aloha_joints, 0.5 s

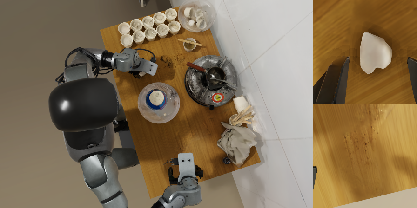R joints -35 -80 24 -14 19 32 71, 240 -217 157, 6 33 -94, 98 -22 -2, 80. L joints -13 43 -14 -26 10 88 -50, 184 215 28, 14 -10 -99, -55 -84 1, 45. Camera 176 -114 1044, 4 17 -99, 96 -27 -1
[-0.228, 0.757, -0.244, -0.459, 0.182, 1.537, -0.866, 0.55, -0.609, -1.395, 0.420, -0.239, 0.329, 0.557, 1.245, 0.98]

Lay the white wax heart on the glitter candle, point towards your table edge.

[-0.214, 0.721, -0.243, -0.381, 0.189, 1.458, -0.836, 0.54, -0.609, -1.395, 0.420, -0.239, 0.329, 0.557, 1.245, 1.00]
